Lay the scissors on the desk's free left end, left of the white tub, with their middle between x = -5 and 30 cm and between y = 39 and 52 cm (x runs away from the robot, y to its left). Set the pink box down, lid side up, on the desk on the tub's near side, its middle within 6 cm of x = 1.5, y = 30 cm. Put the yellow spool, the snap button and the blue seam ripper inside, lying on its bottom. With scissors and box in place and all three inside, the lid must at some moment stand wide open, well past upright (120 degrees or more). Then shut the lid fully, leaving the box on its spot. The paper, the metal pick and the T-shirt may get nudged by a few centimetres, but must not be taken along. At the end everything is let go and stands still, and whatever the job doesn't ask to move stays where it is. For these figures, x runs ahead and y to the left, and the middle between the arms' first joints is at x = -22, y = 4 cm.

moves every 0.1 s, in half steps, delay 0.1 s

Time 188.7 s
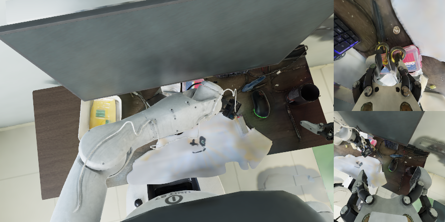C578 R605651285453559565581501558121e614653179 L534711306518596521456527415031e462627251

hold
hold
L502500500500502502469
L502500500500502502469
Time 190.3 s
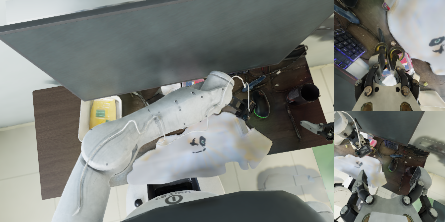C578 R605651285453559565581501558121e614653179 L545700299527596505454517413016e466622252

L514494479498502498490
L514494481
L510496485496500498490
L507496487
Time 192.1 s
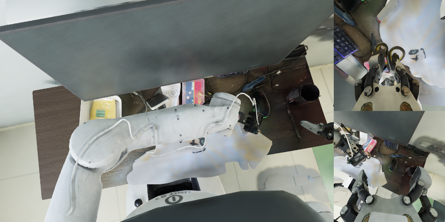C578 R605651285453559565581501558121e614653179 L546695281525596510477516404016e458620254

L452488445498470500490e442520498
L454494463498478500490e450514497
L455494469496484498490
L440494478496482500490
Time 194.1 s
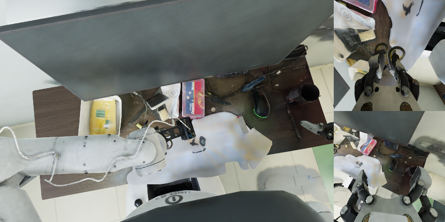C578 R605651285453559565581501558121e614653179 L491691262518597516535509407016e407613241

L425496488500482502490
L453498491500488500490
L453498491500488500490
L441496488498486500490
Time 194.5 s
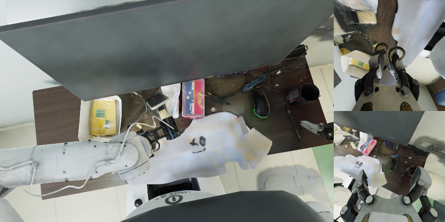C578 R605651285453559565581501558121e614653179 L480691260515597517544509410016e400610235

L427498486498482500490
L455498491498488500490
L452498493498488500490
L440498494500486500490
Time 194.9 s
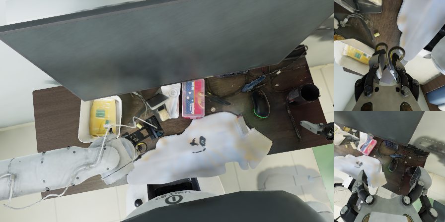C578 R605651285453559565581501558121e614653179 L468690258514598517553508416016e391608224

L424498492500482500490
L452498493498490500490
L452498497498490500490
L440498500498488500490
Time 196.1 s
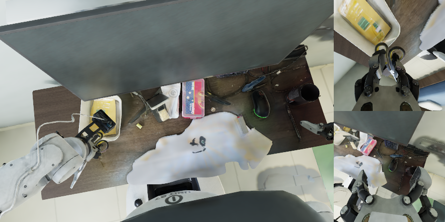C578 R605651285453559565581501558121e614653179 L435689257508598518573506432016e379603196

L422502516500484502490
L451500511500490500490
L450500513500490500490
L440500516500490500490
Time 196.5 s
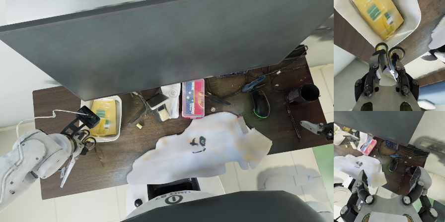C578 R605651285453559565581501558121e614653179 L424690259506598518578506438016e379602190

L421502520500486500490
L450500515500490500490
L450500515500488502490
L440500516500488500490e499508488
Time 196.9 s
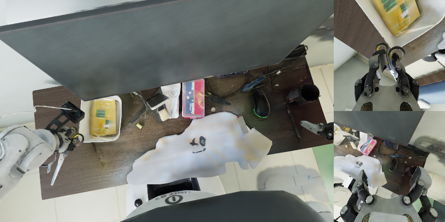C578 R605651285453559565581501558121e614653179 L412690262505598518583506444016e379602187

L423502520500486502490e499510486
L449504511500490502490
L454512515500488502490
L445520526500484502490
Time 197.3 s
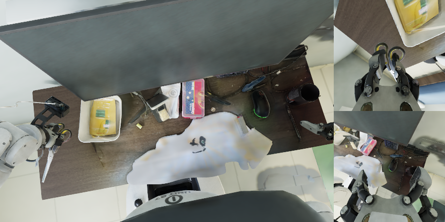C578 R605651285453559565581501558121e614653179 L401690265502598518587507451016e379603186

L436526534498482504490
L460518520498488502490
L473528525500488504490
L474544537499482506490
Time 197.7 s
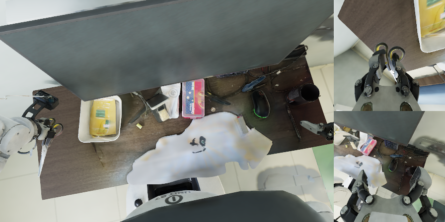C578 R605651285453559565581501558121e614653179 L392694270499598518591508460015e379605191

L471554545499480506490
L481536526500488504490
L487538527498488504490
L488548539499484506490
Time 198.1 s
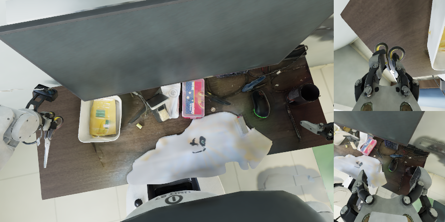C578 R605651285453559565581501558121e614653179 L388702277493598517595512471015e381608200

L491554543499482506490
L493540527498488504490
L494538515498494504490
L495538510500494502490
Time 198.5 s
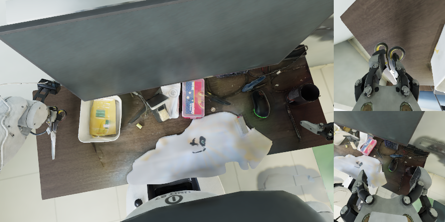C578 R605651285453559565581501558121e614653179 L386710285488598516597515480015e384613209

L497538506e511528511
L496530504e509526509
L500526504500498502490
L500520504
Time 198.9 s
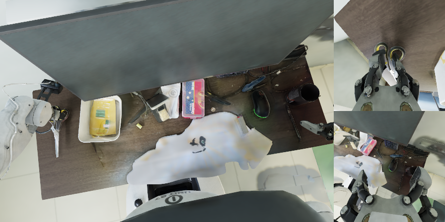C578 R605651285453559565581501558121e614653179 L386716286487598516597516482015e386617212

L500516504
L496516502500498500490
L498516502
L500514500
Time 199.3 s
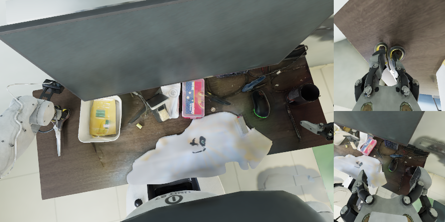C578 R605651285453559565581501558121e614653179 L386719287486598516597517483015e387619213

L500514500498498500490
L500512500
L500506498
L500504498
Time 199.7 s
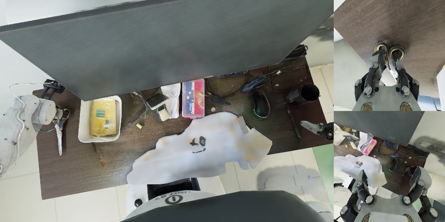C578 R605651285453559565581501558121e614653179 L386720288486598515597516484015e387620214

L500504498
L500504498
L500502496
L500502498
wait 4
L500500500500500500514
L500500500500500500513
L500500500500500500511
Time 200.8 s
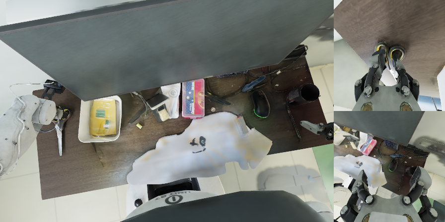C578 R605651285453559565581501558121e614653179 L386721288486598515597516484025e387620214

hold
hold
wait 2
L501454494
L501408490500502500500
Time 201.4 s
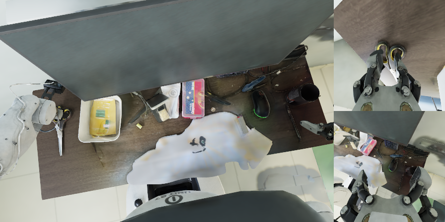C578 R605651285453559565581501558121e614653179 L386719286486598513597516484027e386618212

L508396467497510494500
L517412437493518489500
L517428413489520487500
L522432410490522485500
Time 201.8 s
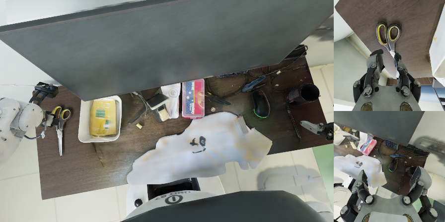C578 R605651285453559565581501558121e614653179 L388701274494599509596508473027e381610200

L520434408490522485500
L520434408489522487500
L511458449495512493500
L503482488
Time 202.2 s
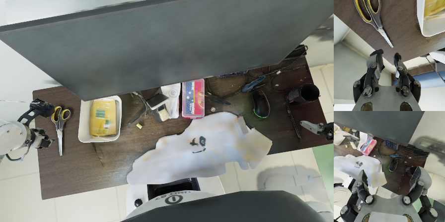C578 R605651285453559565581501558121e614653179 L391690257503600501592497461027e379604187

L502496504
L502496502
L502496502
L500496504
L500498502
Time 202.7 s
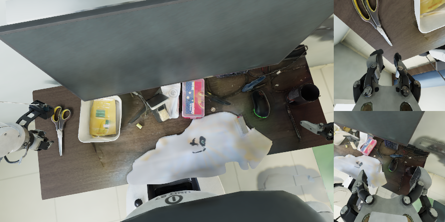C578 R605651285453559565581501558121e614653179 L391690257503600501592497460027e379604186

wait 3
R500506500498502500500e498502500
R498522502494504503500e492506499
R491544505489508505500e484514500
R485564508485514508500e476522499
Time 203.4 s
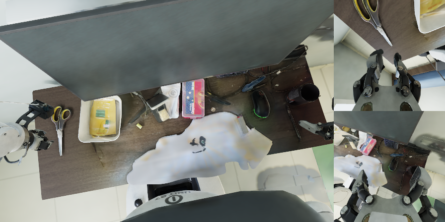C578 R605655285454561564583504556121e613654179 L391690257503600501592498460027e379604186

R473578509481518510500e468528501
R463590508477518512500e461532504
R449596509476518514500e457536506
R437598509476520514500e449538507
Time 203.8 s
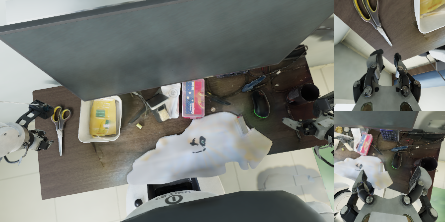C578 R600671287459568561589516542121e607659179 L391690257503600501592498460027e379604186

R421594510477518512500e445538510
R406584512479518512500e442538514
R396572515483516512500e438536516
R390556517487516511500e436534517
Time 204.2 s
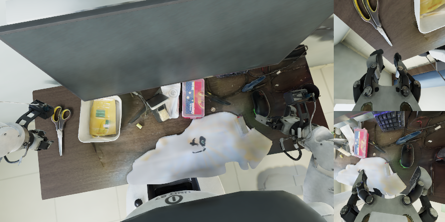C578 R584692289463575554593529522121e594667181 L391690257503600501592498460027e379604186

R385538520489514509500e436530519
R381520522493512509500e435528521
R385506522497512508500e438522520
R393492521499512508500e442518518
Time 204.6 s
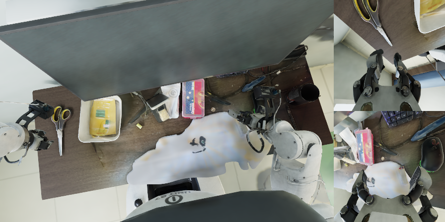C578 R563699293467578554594534509121e582672184 L391690257503600501592498460027e379604186

R403480520503510508500e448514519
R418474517505508507500e454510515
R432476513504506504500e462508514
R449478511504504504500e472506513
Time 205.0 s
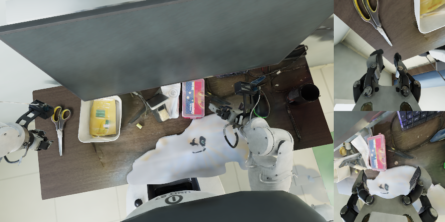C578 R548696295468576557593537503121e574674187 L391690257503600502592498460027e379604186

R467482509e483504508
R487490505e492502503
R496496502
hold
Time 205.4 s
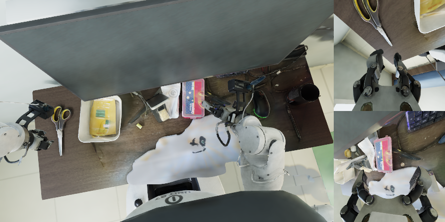C578 R543693297467575558592539502121e571675188 L391690257503600502592498460027e379604186

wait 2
R494504501e502500502
R479520504499500492500e509502507
R461544504498500482500e522504516
R443556502501498474500e534506524
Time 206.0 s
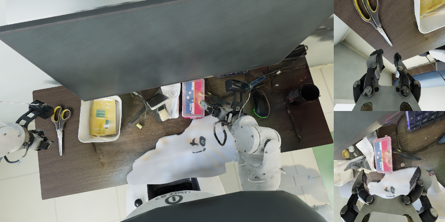C578 R540697298473576559594533500121e573675190 L391690257503600502592498460027e379604186

R440562496504494466500e539504528
R443560488510492463500e539504528
R452550483514490463500e538502524
R462538480513490469500e530500519
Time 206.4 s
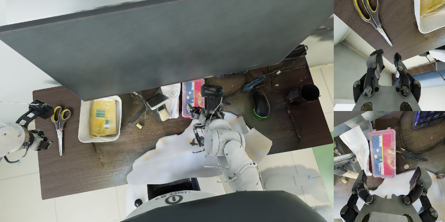C578 R531708296491577563600508504121e579676194 L391690257503600502592498460027e379604186

R477522488510492481500e519500514
R490510495505496492500e509500507
R498502500
hold
